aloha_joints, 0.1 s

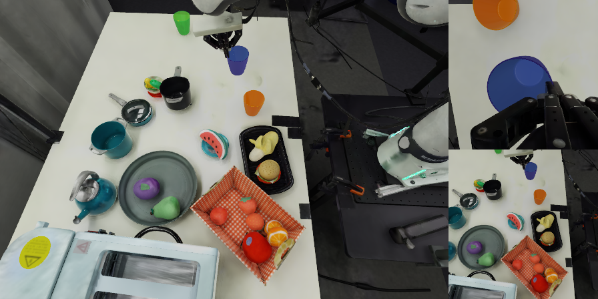R joints -4 38 -29 -88 13 112 55, 575 -313 189, -19 0 -98, 98 0 -19, 3. Camera 551 340 746, 2 -45 -89, -100 -5 0
[-0.075, 0.658, -0.501, -1.535, 0.227, 1.946, 0.955, 0.03]

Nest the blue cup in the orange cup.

[0.002, 0.505, -0.511, -1.772, 0.196, 2.071, 0.946, 0.00]
